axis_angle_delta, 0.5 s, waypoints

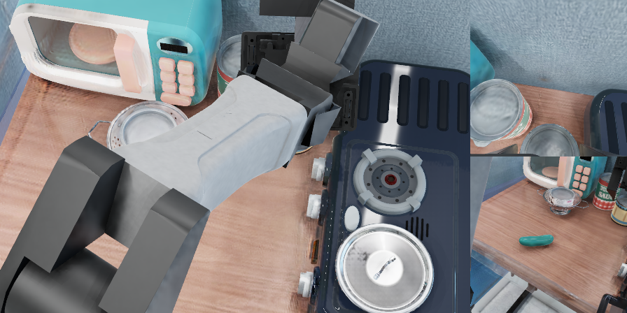R 460 -129 55, 70 12 -70, 17 -99 0, 74. Camera -11 -161 793, 47 10 -88, 21 -98 0

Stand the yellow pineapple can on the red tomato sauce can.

position: -0.7 0.1 3.5; rotation: -0.38 -0.93 -0.03 4.0; gripper: 2.2
